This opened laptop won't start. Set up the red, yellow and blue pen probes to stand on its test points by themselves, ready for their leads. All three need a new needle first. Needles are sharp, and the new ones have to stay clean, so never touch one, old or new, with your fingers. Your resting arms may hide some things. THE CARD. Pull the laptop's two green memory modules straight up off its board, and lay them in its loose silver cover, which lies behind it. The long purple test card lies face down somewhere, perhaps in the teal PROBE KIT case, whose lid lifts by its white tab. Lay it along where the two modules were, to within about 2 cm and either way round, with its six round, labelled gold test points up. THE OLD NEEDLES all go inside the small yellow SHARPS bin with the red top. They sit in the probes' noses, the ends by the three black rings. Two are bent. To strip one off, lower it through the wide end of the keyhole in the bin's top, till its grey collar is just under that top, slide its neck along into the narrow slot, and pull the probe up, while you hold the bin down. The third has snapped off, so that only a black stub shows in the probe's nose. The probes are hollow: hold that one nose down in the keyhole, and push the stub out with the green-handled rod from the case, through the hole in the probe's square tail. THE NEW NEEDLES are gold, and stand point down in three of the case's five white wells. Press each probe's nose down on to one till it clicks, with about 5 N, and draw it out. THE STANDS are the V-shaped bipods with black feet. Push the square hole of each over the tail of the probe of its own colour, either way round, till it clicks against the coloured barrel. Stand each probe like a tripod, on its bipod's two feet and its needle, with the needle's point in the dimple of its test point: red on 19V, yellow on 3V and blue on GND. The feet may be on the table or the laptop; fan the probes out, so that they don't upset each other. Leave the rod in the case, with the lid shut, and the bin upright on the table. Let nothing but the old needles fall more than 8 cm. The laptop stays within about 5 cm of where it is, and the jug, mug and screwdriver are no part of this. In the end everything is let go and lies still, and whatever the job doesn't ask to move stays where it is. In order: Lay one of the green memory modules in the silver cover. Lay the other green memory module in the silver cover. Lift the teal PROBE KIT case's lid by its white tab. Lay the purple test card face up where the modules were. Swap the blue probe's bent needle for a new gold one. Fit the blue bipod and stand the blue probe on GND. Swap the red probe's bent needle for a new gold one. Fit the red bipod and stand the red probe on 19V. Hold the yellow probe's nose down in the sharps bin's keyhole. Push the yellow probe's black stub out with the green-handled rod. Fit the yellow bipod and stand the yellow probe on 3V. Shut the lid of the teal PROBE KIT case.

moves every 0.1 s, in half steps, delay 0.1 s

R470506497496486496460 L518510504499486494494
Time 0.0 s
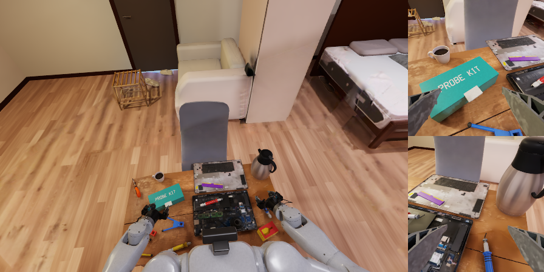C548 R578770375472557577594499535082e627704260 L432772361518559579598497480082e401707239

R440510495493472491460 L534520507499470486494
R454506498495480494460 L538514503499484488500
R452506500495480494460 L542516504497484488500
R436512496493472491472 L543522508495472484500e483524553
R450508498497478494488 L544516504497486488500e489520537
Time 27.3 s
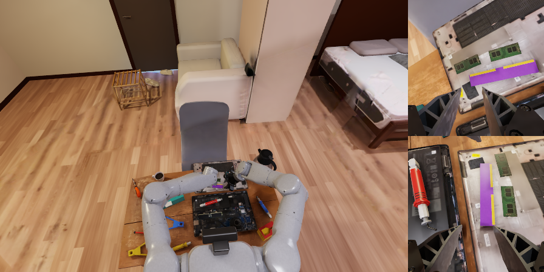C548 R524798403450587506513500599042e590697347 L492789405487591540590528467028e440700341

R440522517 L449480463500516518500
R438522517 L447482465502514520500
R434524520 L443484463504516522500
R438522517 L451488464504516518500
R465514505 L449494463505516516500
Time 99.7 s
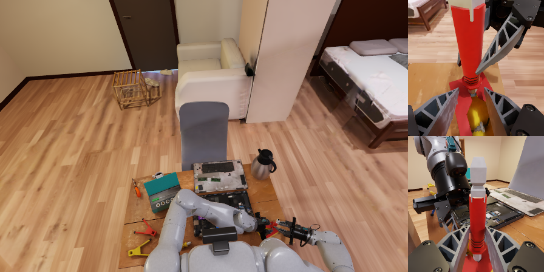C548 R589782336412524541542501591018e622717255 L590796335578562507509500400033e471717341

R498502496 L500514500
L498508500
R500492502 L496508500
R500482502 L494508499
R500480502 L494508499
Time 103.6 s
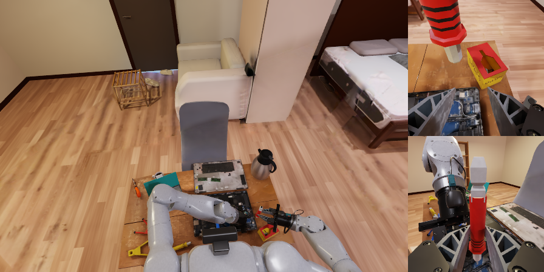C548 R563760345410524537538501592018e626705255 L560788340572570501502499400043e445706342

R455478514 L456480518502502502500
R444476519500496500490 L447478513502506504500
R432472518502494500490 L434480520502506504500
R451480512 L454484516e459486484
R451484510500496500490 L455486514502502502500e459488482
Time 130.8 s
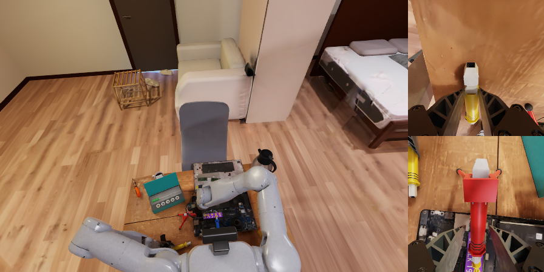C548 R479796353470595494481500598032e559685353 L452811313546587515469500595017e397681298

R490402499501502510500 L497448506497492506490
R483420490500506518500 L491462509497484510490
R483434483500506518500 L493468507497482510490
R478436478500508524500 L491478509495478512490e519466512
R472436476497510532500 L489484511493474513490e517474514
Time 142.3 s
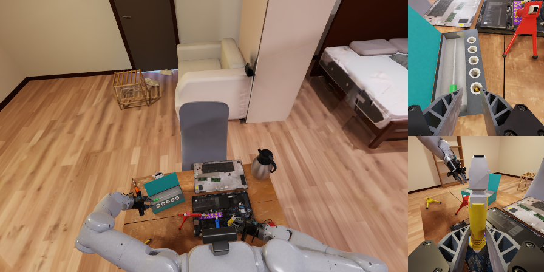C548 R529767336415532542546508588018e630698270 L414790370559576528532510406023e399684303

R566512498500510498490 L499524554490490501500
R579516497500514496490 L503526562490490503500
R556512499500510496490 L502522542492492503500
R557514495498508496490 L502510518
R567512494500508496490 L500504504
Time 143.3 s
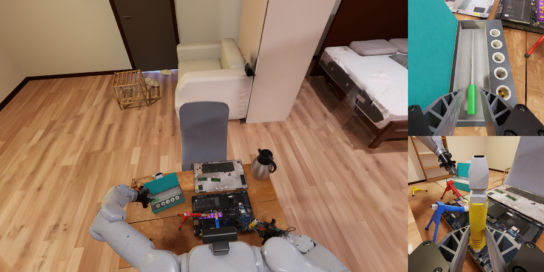C548 R559772333424538553558504581018e623692249 L414795381555579527540503408023e403690313

R557510495499508494490
R547508496498506496490
R543506494498504496490
R541506493499506494490
R532504497498504496490
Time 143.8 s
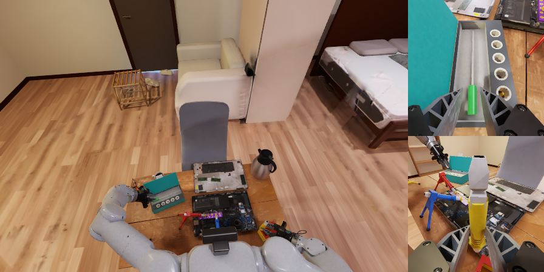C548 R572774332429542556562502578018e621689245 L414795381555579527540503408023e403690313

R524504496498502498490e500490500
R520504498500502498490
R516504497498502498490
R514502499
R512502497500502498490
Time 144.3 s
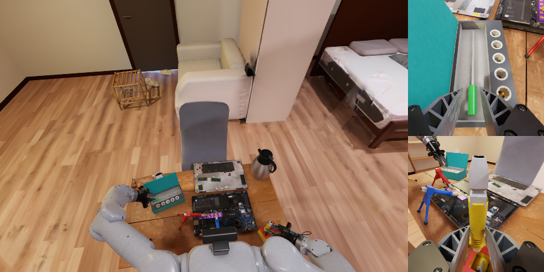C548 R577775331430544556563501577018e620688244 L414795381555579527540503408023e403690313

R512502497
R514502499500502498490
R512502499
R506500499
hold
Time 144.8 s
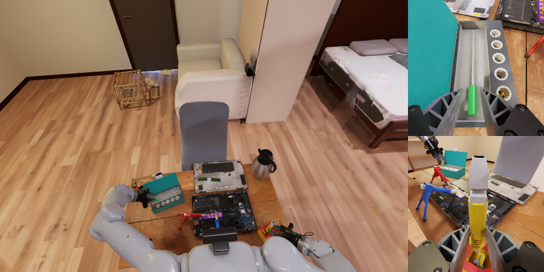C548 R580776330432545557564500577018e620687244 L414795381555579527540503408023e403691313

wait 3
L502514500
L502524500
L500528498
L498522500
L498518500
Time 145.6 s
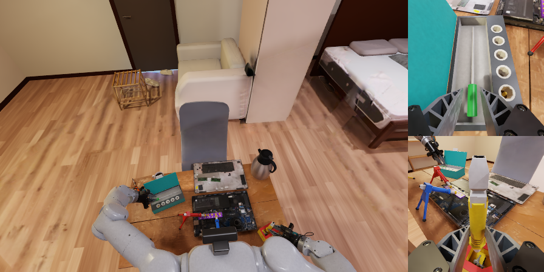C548 R580775330432545557564500577018e620687244 L414799381556579527540504408023e404693315

L500514498
L500514498
L500512500
L500512500
L500512500
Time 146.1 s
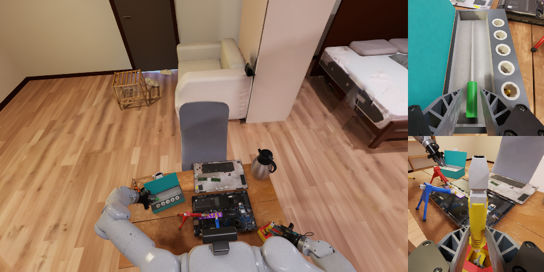C548 R580775330432545557564500577018e620687244 L414802381555579527540503408023e405696316

L500508498500500500477
L500504498500500500477
L500500500500500500487
L500502500500500500487
L498502500500500500487
hold
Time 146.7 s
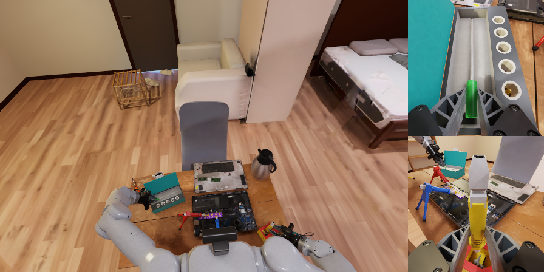C548 R580775330432545557564500577018e620688244 L414803381556579527539504408013e405696316

hold
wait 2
R500522500 L500470500
R500544500 L500440500
R498532502 L500452504
R498510504 L514456501502508500490
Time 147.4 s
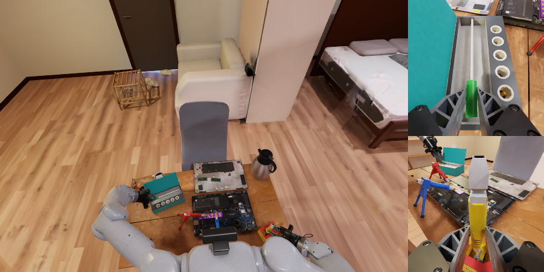C548 R580781330432546557565500576018e621689246 L414797382555579527540503408013e404692314

R498500504 L529448492500518502490
R498498504 L536434501502520500490
R498498504 L542438502500524500490e497472490
L548444498500528500490e500478496
L548448504504524498490
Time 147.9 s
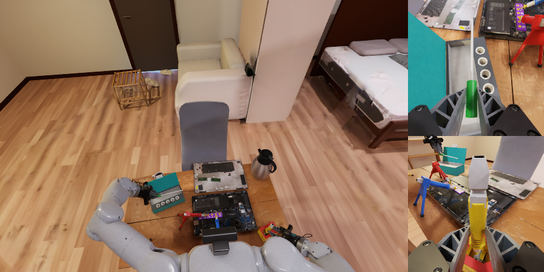C548 R580781330432545557564500576018e622690247 L422784380558580516523503403013e404684312

L548452500502528500490
L554450499500532500490
L546458502502526500490
L546462500502528502490
L553460495500534504490
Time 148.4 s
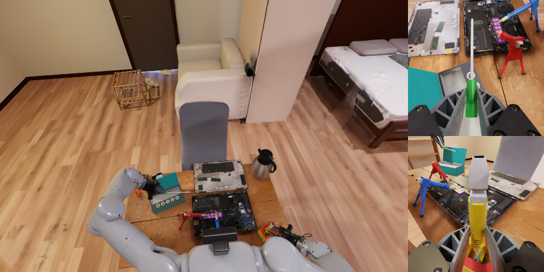C548 R580781330432545557564500577018e622690247 L434773380560580502499503400013e407678315

L546466500502526502490e511490511
L546470500502526502490e511492511
L555466495502532502490
L544474498502526502490
L545472496502526502490
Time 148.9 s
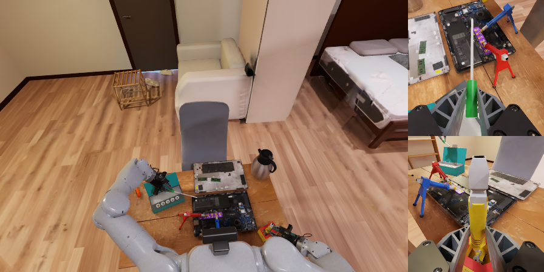C548 R580781330432545557564500577018e622690247 L446765379557581487473503404013e411675319

L553468493502532504490
L544474498504524502490
L543476496504526504490
L551472490503534506490
L545474496504526502490
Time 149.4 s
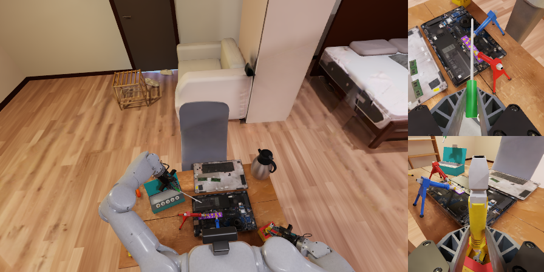C548 R580781331432545557564500577018e622690247 L457759377549583475451504413013e417671323

L543476496504524504490
L551472490503532506490
L545476494504526502490
L541480493506526505490
L549474488505532506490
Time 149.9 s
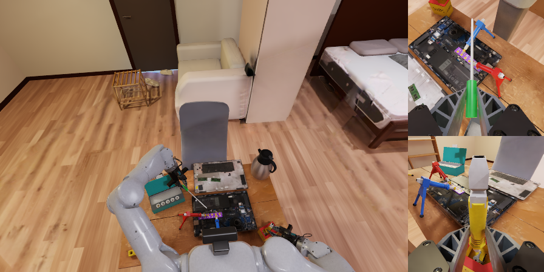C548 R580781331432545557564500577018e622690247 L468753376540586468432504427013e425666327

L543476492504524504490
L541478491506524505490e540472507
L551474488510534505490e550466506
L541478491508524505490
L539478491508524505490
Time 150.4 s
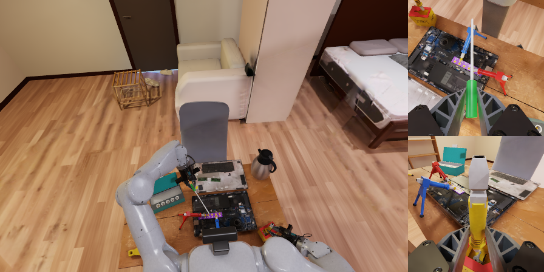C548 R580781331432545557564500577018e622690247 L480747373527589464416504446013e435660330

L549474486510532505490
L541478489506524503490
L537480489508524505490
L549474486512532505490
L543478488510524503490
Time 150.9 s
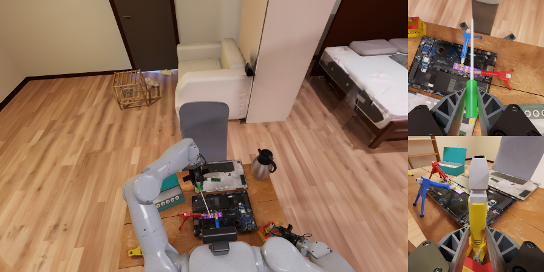C548 R580781331432545557564500577018e622690247 L490742370516592465406504467013e442656330

L539480487510522503490
L550474484514530503490
L541478487510524501490
L539480487510524501490
L550476484514532501490
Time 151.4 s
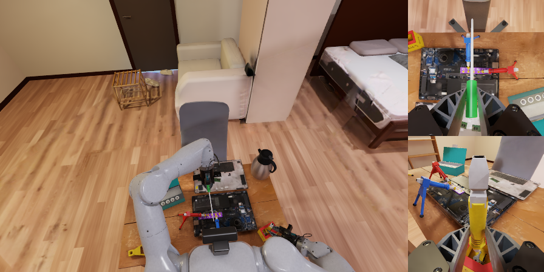C548 R580781331432545557564500577018e622690247 L501737367507596472401504489013e450651328

L540480483510522501490
L537480485512522499490
L550474482516530499490
L565466473518536498490
L562468475518536498490
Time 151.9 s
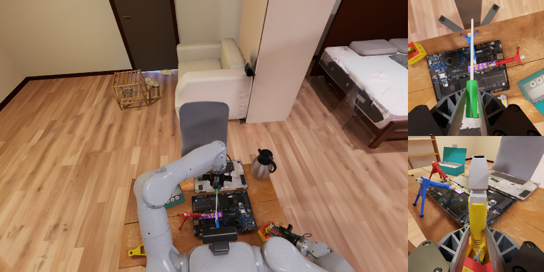C548 R580781331432545557564500577018e622690247 L513731363501599483401504514013e455647326

L561470473518536496490
L561470471521536494490e500498498
L559470471521536492490e492504503
L561472469517536489490
L561474469517534489490
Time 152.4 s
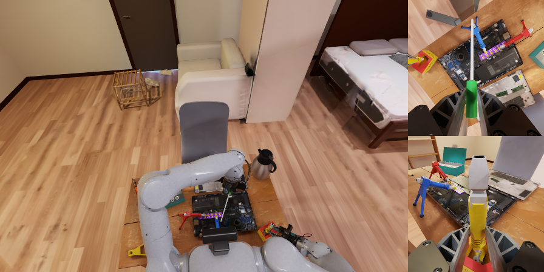C548 R580781331432545557564500577018e622690247 L529723357504600501411503545013e457644324

L559474469519534488490
L559474469519534488490e490520517
L557474469517532485490e490528525
L561478465514532481490
L559478465516532481490
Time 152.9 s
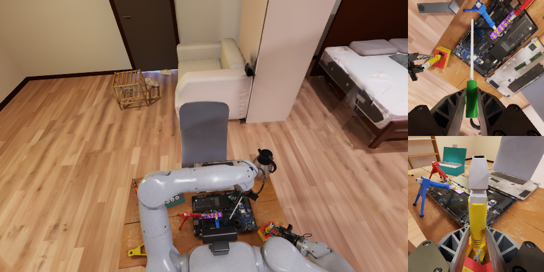C548 R580781331432545557564500577018e622690247 L545717351518597515429502570013e457647326

L555480467516532481490
L555480467514532481490
L553484466512532479490e495544534
L555486465512532479490e497552536
L553492462508532477490
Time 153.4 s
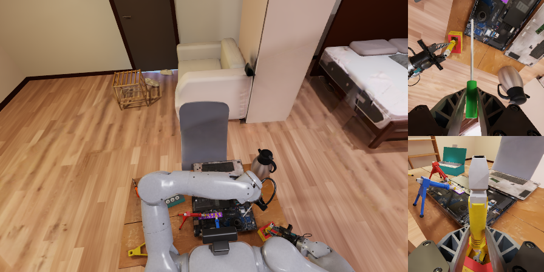C548 R580781331432545557564500577018e622690247 L559711343540589521452501588013e455655332

L553494462508532477490
L551500464506530474490
L553502462506530474490
L549504462504528476490e502550520
L543504466504526478490e501534512
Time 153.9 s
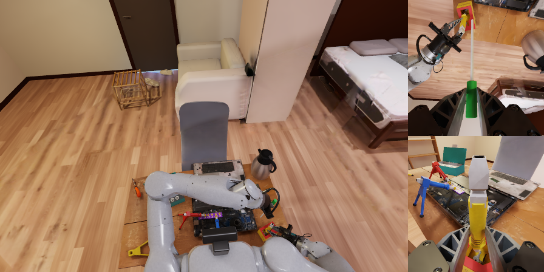C548 R580781331432545557564500577018e622690247 L574710335564575514478501598013e456671340

L528506480503516486490
L515518487501510492490
L511522489501508494490
L509526491500506496490e496498500
L507520493500506496490e496486496
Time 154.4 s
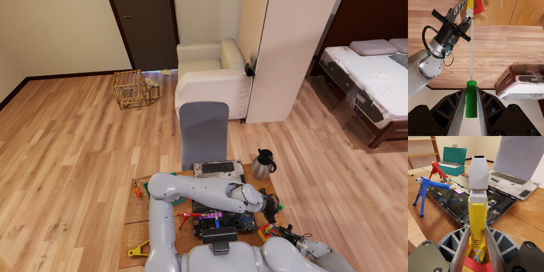C548 R580781331432545557564500577018e622690247 L580712331574567506491501600013e456678342

L502516498
L502512500502502498490
L504512498
L502514496500504498490
L505512494e498494498
